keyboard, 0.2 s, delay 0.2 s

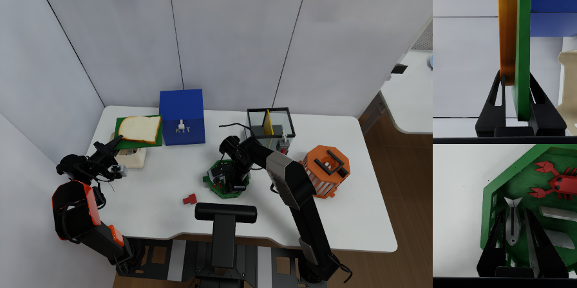R 47 905 391, -30 93 -19, -23 12 97, 21. L -320 728 498, 55 0 83, 1 100 0, 18. Camera 933, 0 84 55, 100 0 0

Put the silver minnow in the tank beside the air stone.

R> f2 x21 L> x18
